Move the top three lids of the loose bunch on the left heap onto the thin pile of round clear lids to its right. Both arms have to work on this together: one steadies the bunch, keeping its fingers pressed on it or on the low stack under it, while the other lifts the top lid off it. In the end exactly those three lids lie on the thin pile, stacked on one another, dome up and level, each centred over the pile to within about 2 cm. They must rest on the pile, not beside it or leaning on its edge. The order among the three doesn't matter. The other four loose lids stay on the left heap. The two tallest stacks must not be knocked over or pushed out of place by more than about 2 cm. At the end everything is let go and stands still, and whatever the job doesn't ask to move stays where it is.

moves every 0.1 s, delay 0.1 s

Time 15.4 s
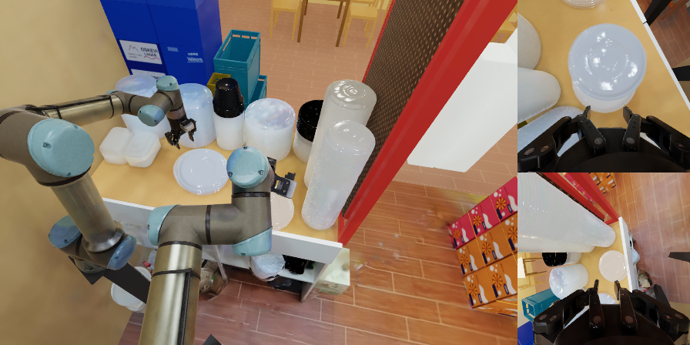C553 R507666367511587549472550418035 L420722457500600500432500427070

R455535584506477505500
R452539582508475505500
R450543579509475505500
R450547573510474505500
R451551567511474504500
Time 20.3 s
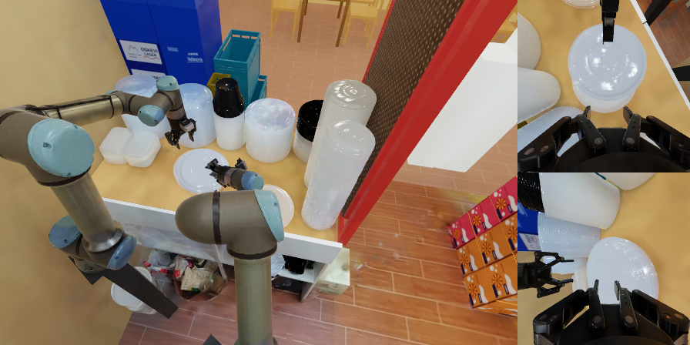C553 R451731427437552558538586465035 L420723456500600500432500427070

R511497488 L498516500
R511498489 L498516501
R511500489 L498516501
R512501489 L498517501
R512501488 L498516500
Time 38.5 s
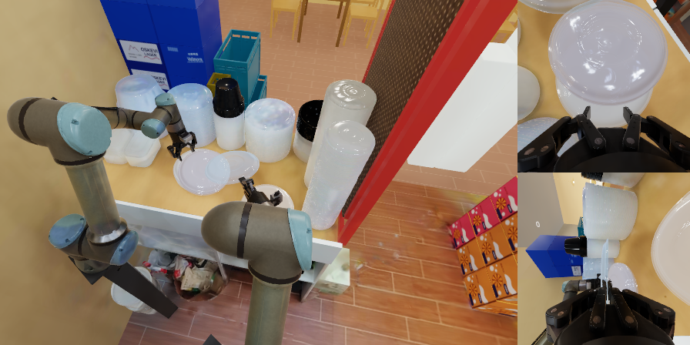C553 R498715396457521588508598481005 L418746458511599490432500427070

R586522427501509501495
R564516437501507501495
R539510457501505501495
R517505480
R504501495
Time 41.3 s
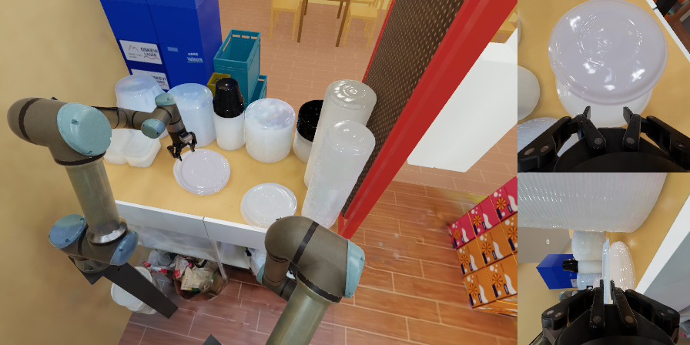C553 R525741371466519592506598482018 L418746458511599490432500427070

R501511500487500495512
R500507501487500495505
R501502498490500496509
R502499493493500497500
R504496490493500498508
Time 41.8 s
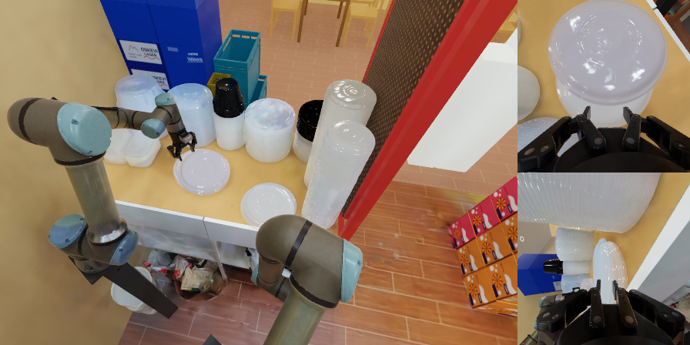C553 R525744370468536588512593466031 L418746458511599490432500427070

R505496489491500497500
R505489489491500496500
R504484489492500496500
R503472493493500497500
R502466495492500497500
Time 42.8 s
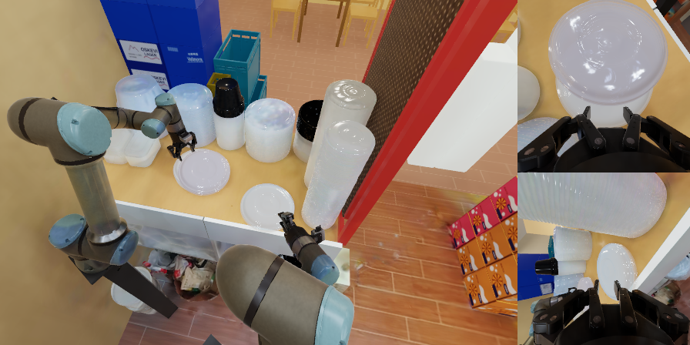C553 R526726367470552580517586451035 L418746458511599490432500427070

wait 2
R492502513500497500500
R466507545500489500500
R427516583500479500500
R387523605500472500500
R416518571500481500500
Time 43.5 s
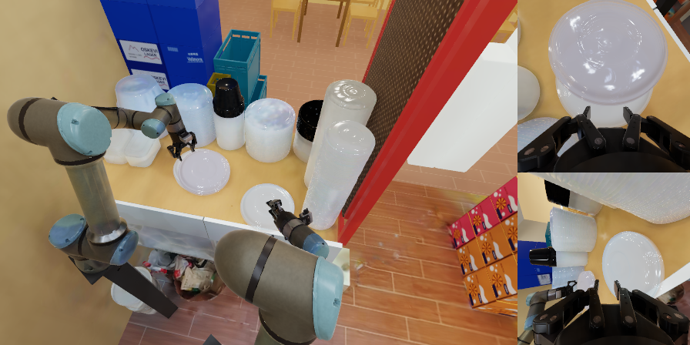C553 R505730391454552572527586456035 L418746458511599490432500427070

R407519562500481500500
R406520551500482500500
R398520551500481500500
R450511520499491500500
R488503505
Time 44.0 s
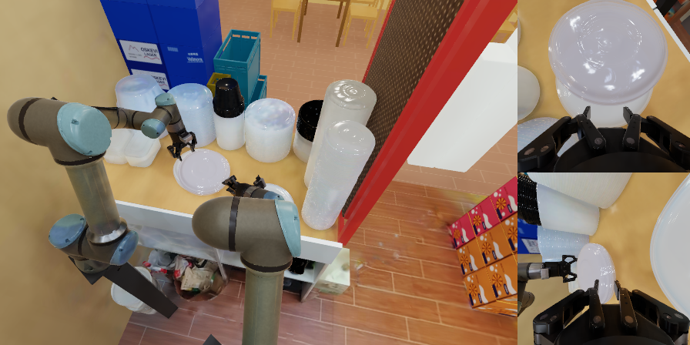C553 R466738412437552558538586464035 L418746458511599490432500427070

hold
hold
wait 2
R498503501 L500499499
R497507503 L500497500
R496508503 L500497500
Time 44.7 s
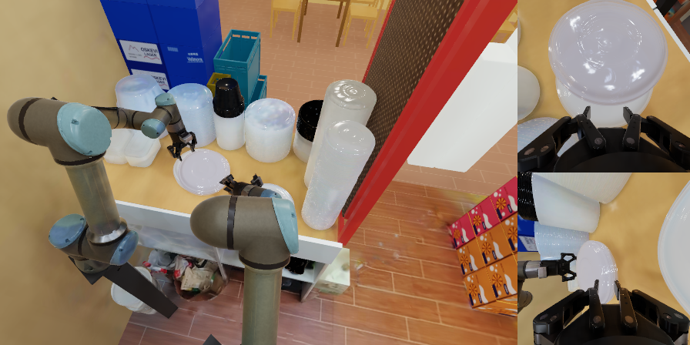C553 R466739413437552558538586465035 L418746457511599490432500427070

R495506505 L501496499502500502500
R494504505 L502496498504500503500
R494503506 L504495497504500504500
R496502504 L504497497504500504500
R497501503 L505497497504500504500
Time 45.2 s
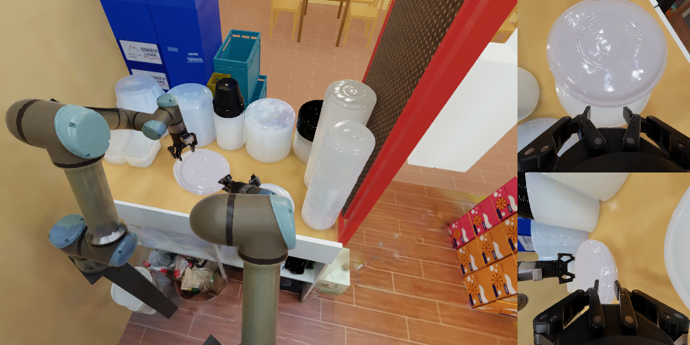C553 R464740415437552558538586465035 L419745456505600494432499427070

R498501502 L504497498505500504500
R498501502 L504497497504500504500
R498501501 L503498498504500503500
R497501502 L502498499503500502500
R497501502
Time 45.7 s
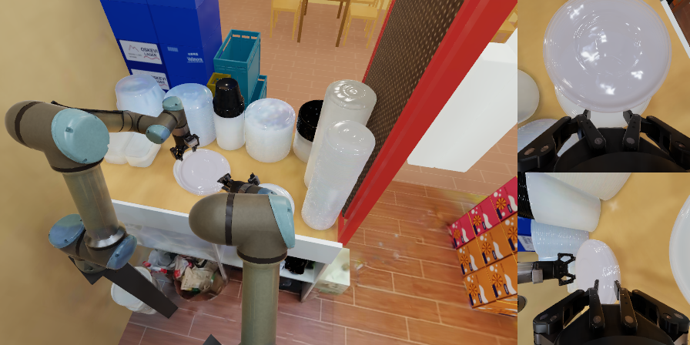C553 R463740416437552558538586465035 L420744455500600499432500426070

R497501503
R497501502
R497501502
R497501502
R498501502
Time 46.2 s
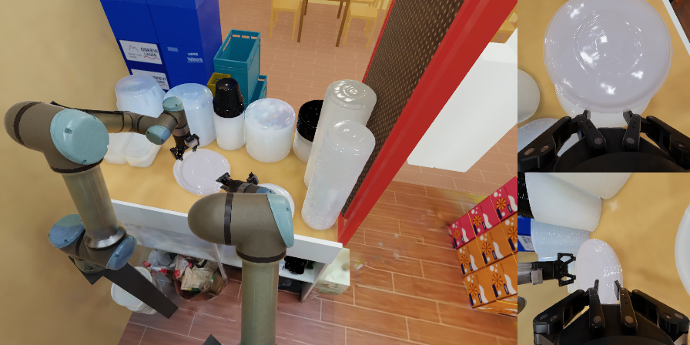C553 R462740417437552558538586465035 L420744455500600500432500426070

R498501502
R498501502
R497501502
R497501502
R497501502
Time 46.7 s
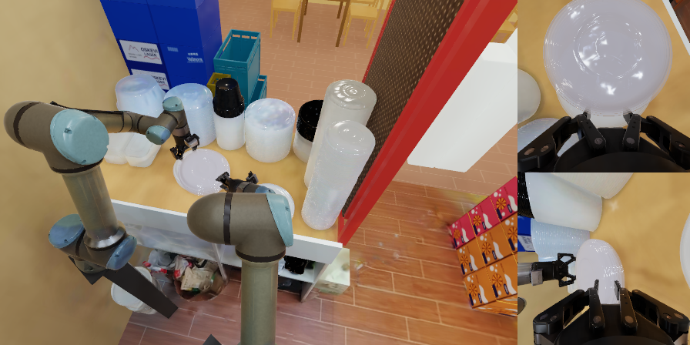C553 R461739417437552558538585464035 L420744455500600500432500426070

R497501502
R497501502
R497500501
R497500501
R497500500
R497500500
R497500500
R497500500
R497500500 L501501499
R497500500 L501501499
R498497500 L501501499
R499494499 L501500498
R499493499 L501500498
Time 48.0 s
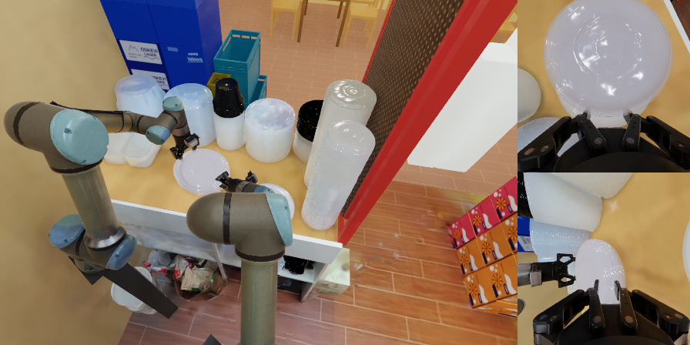C553 R461739418438552558538585464035 L420744456500600501432500426070

R498492499 L501500499
R498494500 L500501500
R497493501 L500500500
R497495501
R497495502 L499500500498500499500
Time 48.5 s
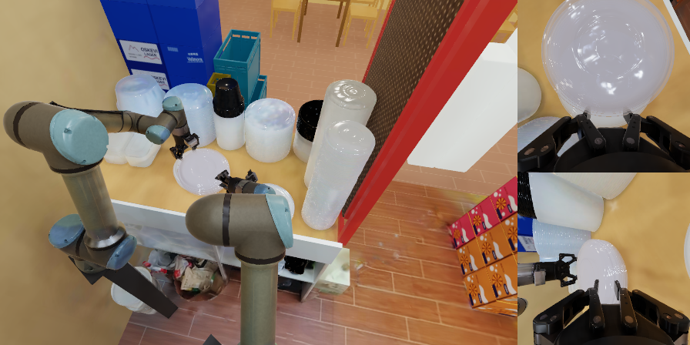C553 R461737418438552558538585464035 L420743456500600500432500426070

R496496502 L499500501497500498500
R495497503 L498500501497500497500
R496497503 L499501501498500497500
R496497503 L498501501
R497498502 L499501501498500498500
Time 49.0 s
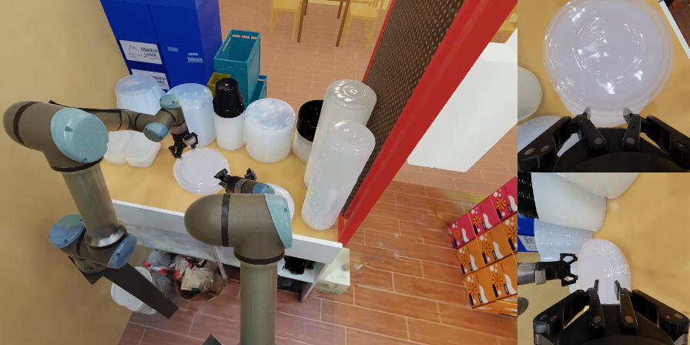C553 R460736419437552558538585464035 L419743457504600498432501426070

R496498502
R497498503 L499500501497500498500
R496498503
R496499503 L499501501497500498500
R496499502 L499502500
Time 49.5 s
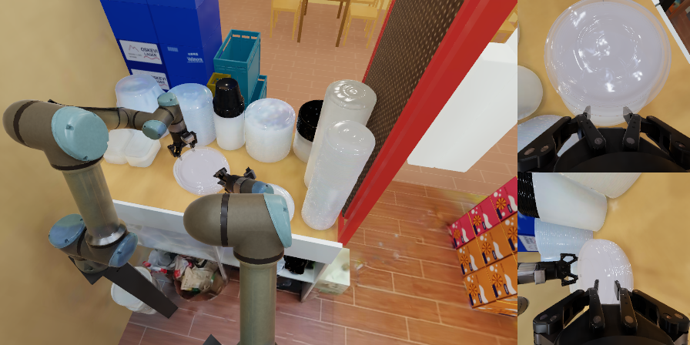C553 R459736420437552558538585464035 L418743457505600495432500426070

R496499502 L499502501498500498500
R497500502 L499501500
R497500502 L499501500498500498500
R497500502 L500501499497500497500
R497500501 L501501499496500496500
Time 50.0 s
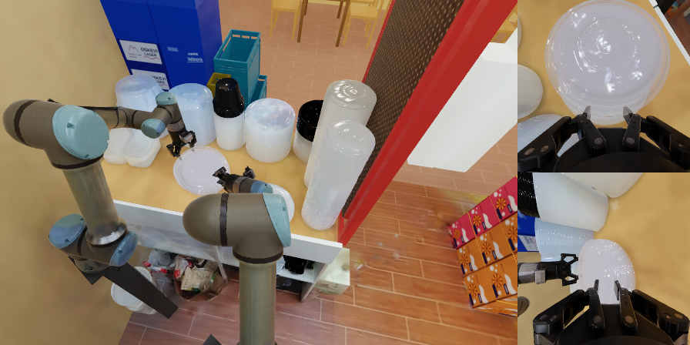C553 R458735420437552558538585464035 L417743458508599493432501426070

L501502499497500497500
L501502499
L501502499
L501502499
L501502499
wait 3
R499501500 L501503499
R499502500 L501504499
R499502500 L501504499
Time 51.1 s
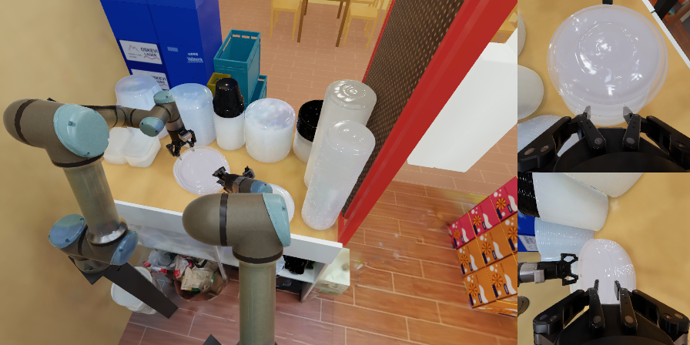C553 R458735420437552558538585464035 L418743458511599491432501426070

R500502499 L501503498
R501502498 L500503498
R501502498 L500503498
R501502497 L500503499
R502502498 L500503500
R501503498 L500504500
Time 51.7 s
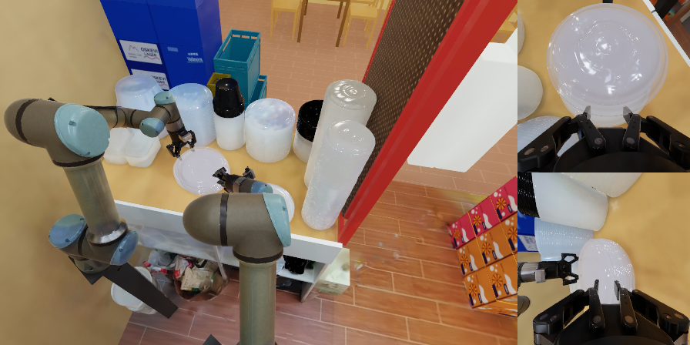C553 R458736420437552558538585464035 L418744458511599491432501426070

R501502499 L500504500
R500503499 L500504500
R500503499 L500504499
R500504499 L500504499
R500503500 L500504499
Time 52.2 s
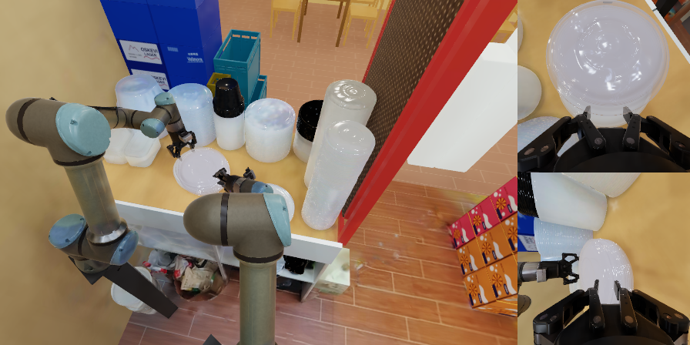C553 R459736420437552558538586465035 L418745458511599491432501426070

R499503500 L500503499
L500502499
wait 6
L500501500
hold
hold
hold
hold
hold
R498499502
R496498504
R496496504
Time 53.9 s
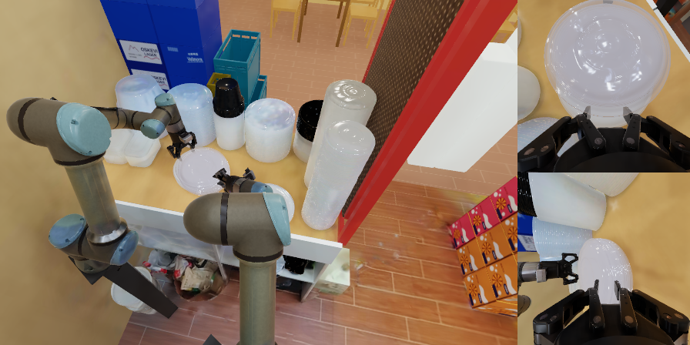C553 R458737420437552558538585464035 L418746457511599491432501426070

R497494503
R499490501502500502500
R499486501505500505500
R500482501507500507500
R500482501507500508500
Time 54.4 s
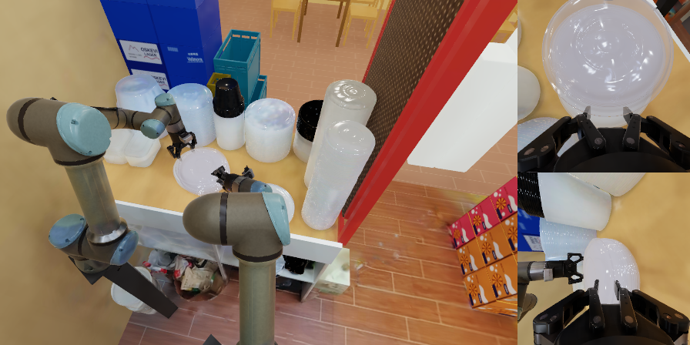C553 R457733421435546560534589468035 L418746457511599491432501426070

R500480501508500508500
R500480500508500509500
R500481500508500508500
R500481501507500508500
R500489501505500505483
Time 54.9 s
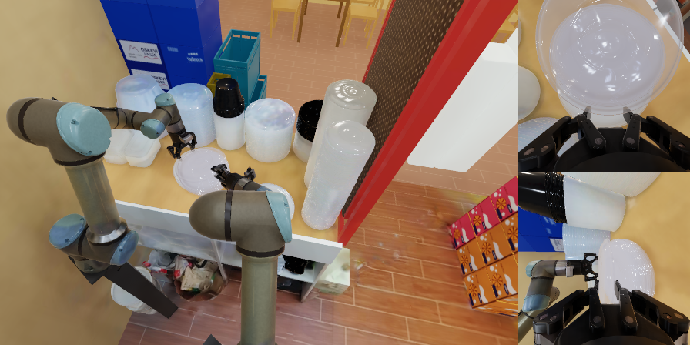C553 R456724421430530565522595479035 L418746457511599491432501426070

R501495501502500502483
R501500500500500500484
hold
R501498500
R501498500
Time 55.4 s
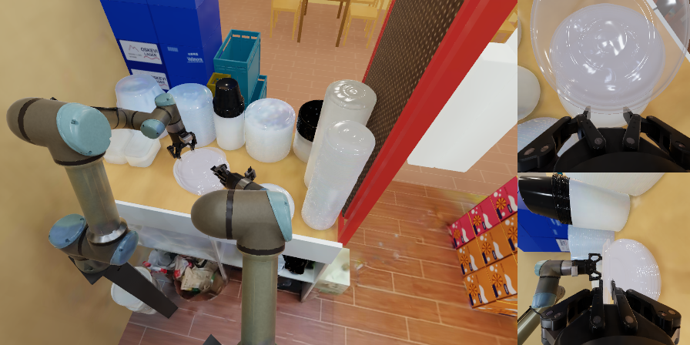C553 R456723421430528565520596481018 L418746457511599491432501426070

R501498500
hold
hold
hold
hold
R500500500500500500482
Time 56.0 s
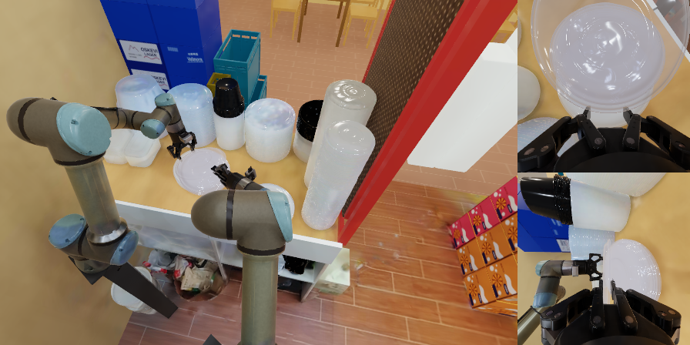C553 R457722421430528565520596481018 L418746457511599491432501426070

R500500500500500500482
R500500500500500500483
hold
hold
hold
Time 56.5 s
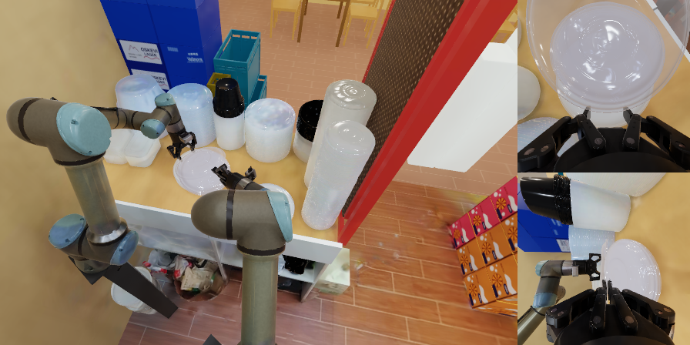C553 R457722421430528565520596481005 L418746457511599491432501426070

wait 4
R500494500501500501496
R500489500502500502496
R500483499503500503496
R500483499503500503496
R502479497
R504476495
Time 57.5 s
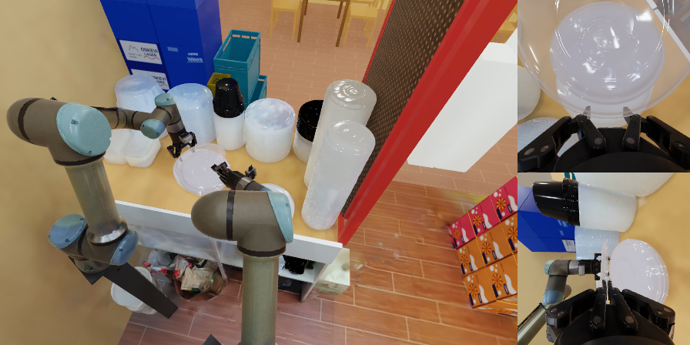C553 R457715421429523566516597484005 L418746457511599491432501426070

R503475489500507500495
R500479485500513500495
R496480481500519500495
R495481481500520500495
R496488487500513500495
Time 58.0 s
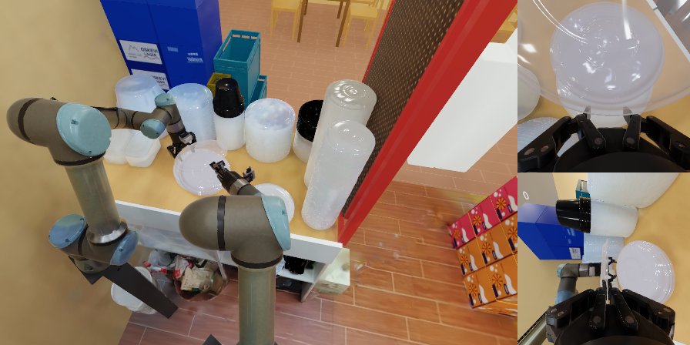C553 R457705414445523580513597481005 L418746457511599491432501426070

R498495494500506500495
hold
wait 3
R509503498
R535510491500502501495
R570519479500505501495
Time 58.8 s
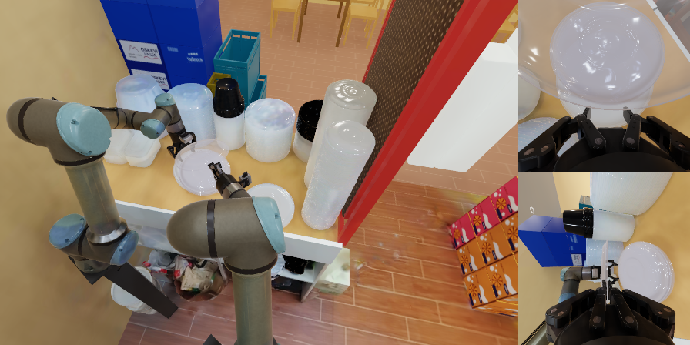C553 R464706411448522583511598481005 L418746457511599491432501426070

R599527464499508501495
R613529449500510501495
R615530436500511502495
R605528427501511502495
R587523427501510502495
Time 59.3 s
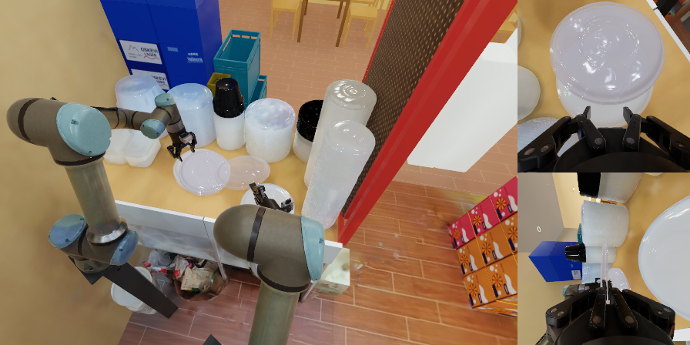C553 R508717390460521589507598480005 L418746457511599491432501426070

R564517437501508501495
R539511458501505501495
R517506480
R504503495
hold
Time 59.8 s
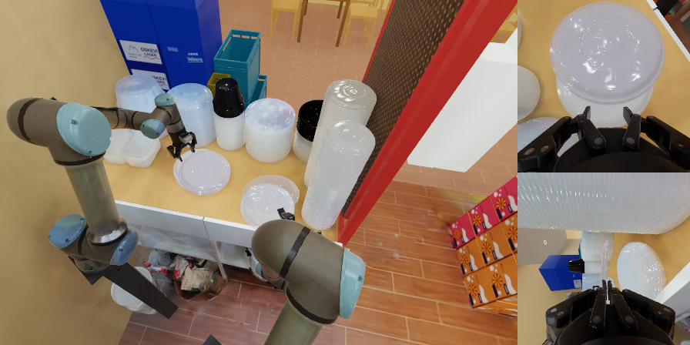C553 R525721373466519592504598481005 L418746457511599491432501426070

hold
hold
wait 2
R500505499
R500510499501500501495
R500515499
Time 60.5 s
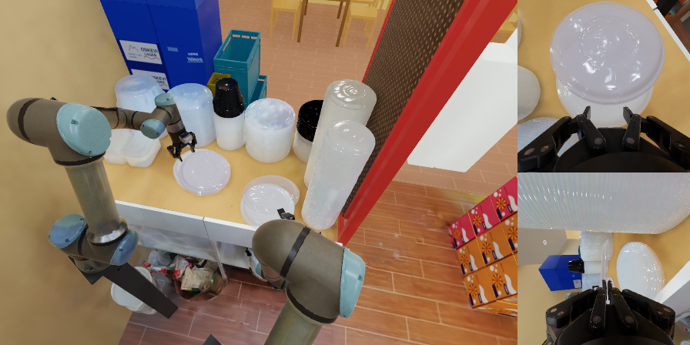C553 R525724373466518592503598482005 L418746457511599491432501426070

R501515499502500501495
R501515499
R501515499502500501495
R500515499502500501495
R501515499
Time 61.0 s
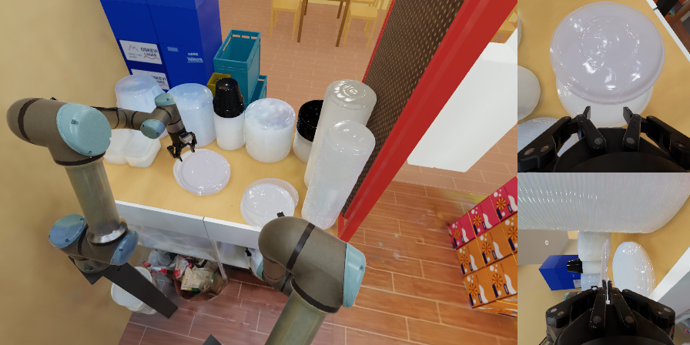C553 R525730373466516593502599484005 L418746457511599491432501426070

R501514499502500500495
R501514499
R500512499502500501495
R500510499
R500508499
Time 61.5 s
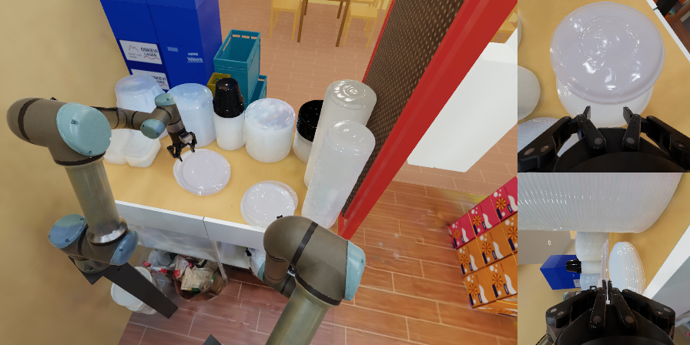C553 R525736372466513593501599487005 L418746457511599491432501426070

R501507499
R501507499
R501507500
R499507501499500498514
R499506502498500495509
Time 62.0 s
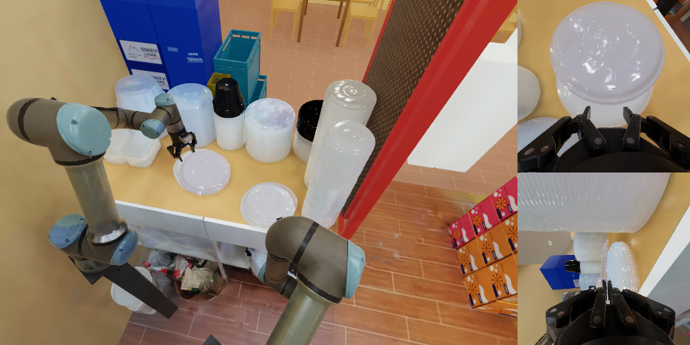C553 R526739372466513593502599487005 L418746457511599491432501426070

R499507501493500494518
R500507500490500494507
R500507500487500495512
R500506501487500495505
R501502497490500497508
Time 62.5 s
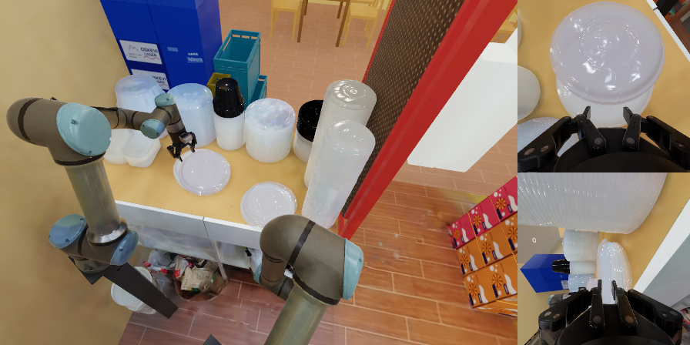C553 R525743373467530590510595472027 L418746457511599491432501426070

R502499492493500497500
R504497489493500497508
R504495489491500496505
R505489490491500497505
R504483489492500497500
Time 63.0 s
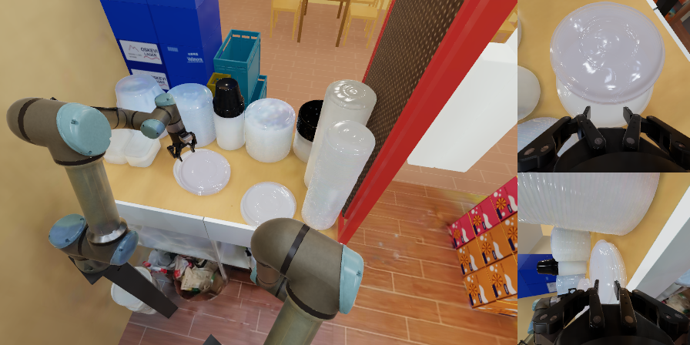C553 R527741368469544584515590458035 L418746457511599491432501426070

R504472492492500497500
R502466494492500497500
R500461502495500498500
R497463506
R497476507
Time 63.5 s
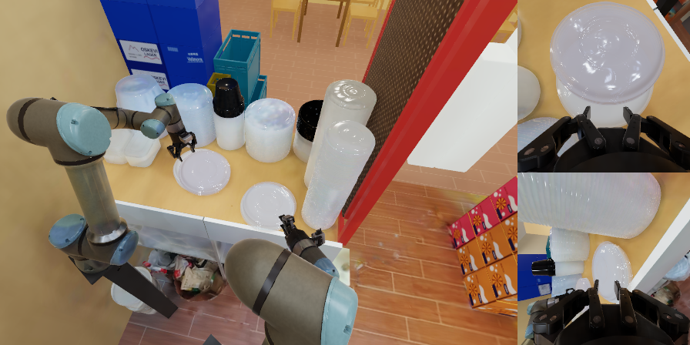C553 R527727368470552580517585451035 L418746457511599491432501426070

R499489503
hold
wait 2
R500503506499501500500
R498510521496503500500
R494519543493507499500
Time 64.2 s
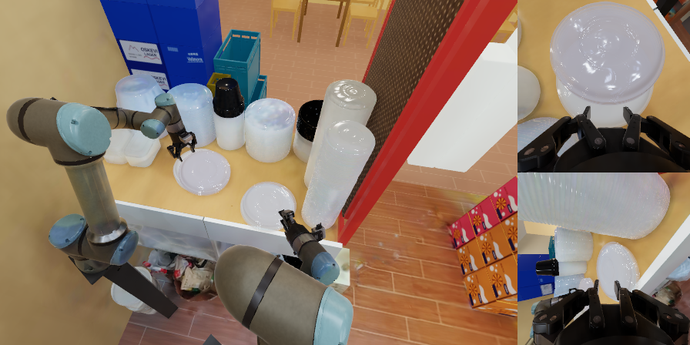C553 R526727373473554580516584449035 L418746457511599491432501426070

R489525561491511499500
R483527572491513498500
R477525574492514498500
R472520568494514498500
R473514554497512498500
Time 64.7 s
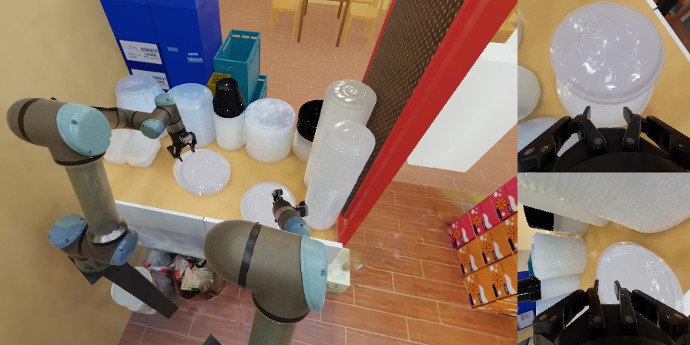C553 R517737403490564576507577437035 L418746457511599491432501426070

R480508535499508499500
R490504516500503499500
R497501504
hold
hold
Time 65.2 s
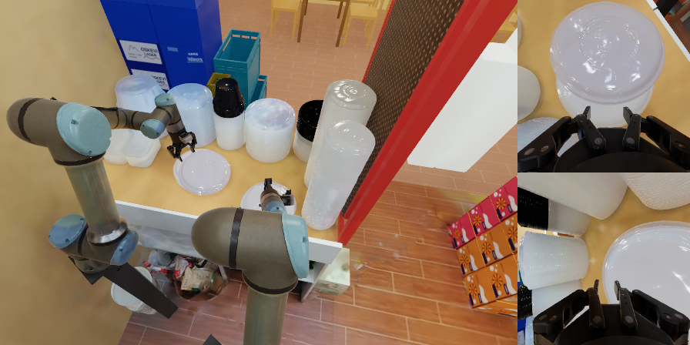C553 R513739409494564576505577436035 L418746457511599491432501426070

hold
R500501500
hold
R500502499
hold
R500502499
R500502500
R500503500
R500502500
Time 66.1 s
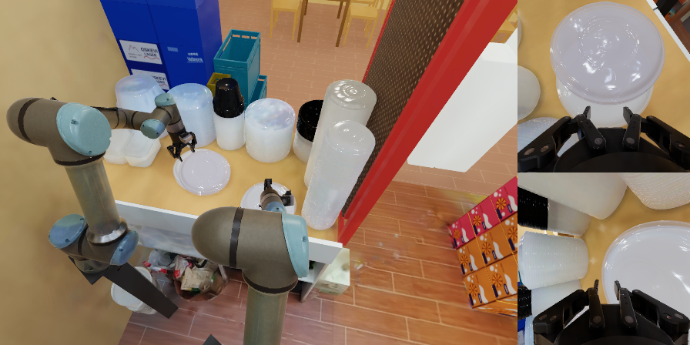C553 R513739409494564576505577436035 L418746457511599491432501426070

R500502500
hold
R500502500
hold
R500502500
R500502500
R500502500
R500502500
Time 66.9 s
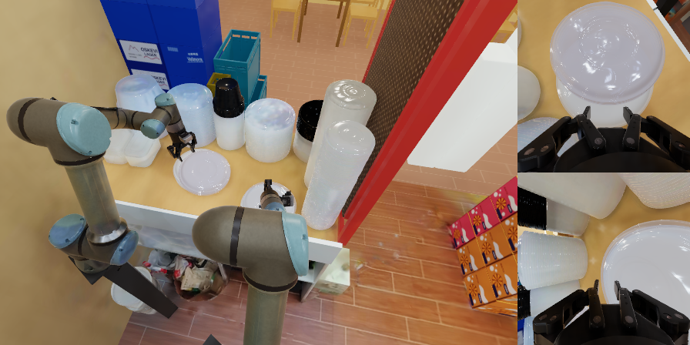C553 R513740409494564577505577436035 L418746457511599491432501426070

R500500500
hold
hold
hold
hold
R500500500
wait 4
R499501500
R499501499
R498502498
R497502497
R496502497
R496501497
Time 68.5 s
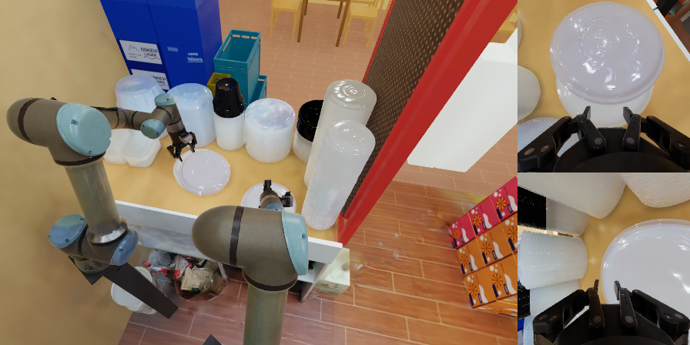C553 R512741408495564577505577436035 L418746457511599491432501426070

R496501497
R496501497
R497501498
R497501498
R498498498
